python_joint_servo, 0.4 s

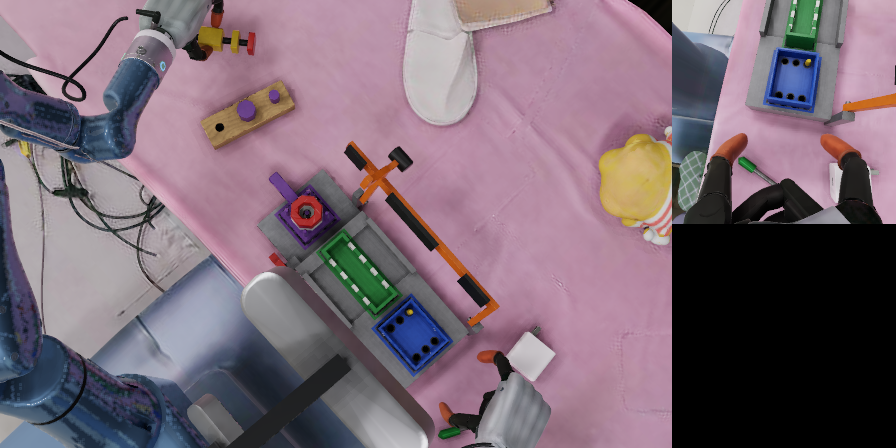R joints 35 -78 7 -115 -46 60 -21, 336 -139 107, -9 45 -89, 99 16 -2, 73, tips 29 86 131, 23 148 140, 4 69 73, -14 77 68, -33 79 67. L joints -31 -76 -12 -83 17 54 27, 407 465 65, 13 -21 -97, 84 54 0, 28, tips -18 94 117, -2 120 149, 7 71 81, 25 77 72, 45 80 77. Camera 223 -9 1374, 10 11 -99, 74 -67 0
right.servo_j([0.603, -1.354, 0.122, -2.000, -0.798, 1.047, -0.367])
right.gripper.move(0.073)
right.move_thumb(0.029, 0.086, 0.131)
right.move_index(0.023, 0.148, 0.140)
right.move_middle(0.004, 0.069, 0.073)
right.move_ring(-0.014, 0.077, 0.068)
right.move_little(-0.033, 0.079, 0.067)
left.servo_j([-0.544, -1.328, -0.210, -1.443, 0.294, 0.951, 0.466])
left.gripper.move(0.028)
left.move_thumb(-0.018, 0.094, 0.117)
left.move_index(-0.002, 0.120, 0.149)
left.move_middle(0.007, 0.071, 0.081)
left.move_ring(0.025, 0.077, 0.072)
left.move_little(0.045, 0.080, 0.077)

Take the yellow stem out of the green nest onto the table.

right.gripper.move(0.079)
left.servo_j([-0.563, -1.422, -0.222, -1.249, 0.255, 0.884, 0.443])
left.gripper.move(0.000)
